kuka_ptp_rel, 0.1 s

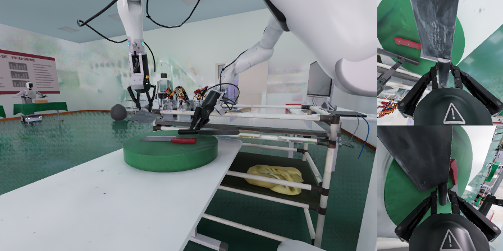R joints 74 -54 -72 61 -71 -39 -87, 400 -32 113, 20 65 -74, 9 74 67, 31. L joints -110 65 81 -46 90 69 121, 528 169 228, 18 -23 -96, 76 65 -2, 38. Camera -98 709 306, 57 -80 -19, -82 -58 -2

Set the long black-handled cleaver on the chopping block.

R: PTP_REL {A1 1.85, A2 -1.43, A3 -2.69, A4 1.49, A5 -7.29, A6 2.49, A7 7.38}
R: GRIP(0.0)
L: GRIP(0.0)
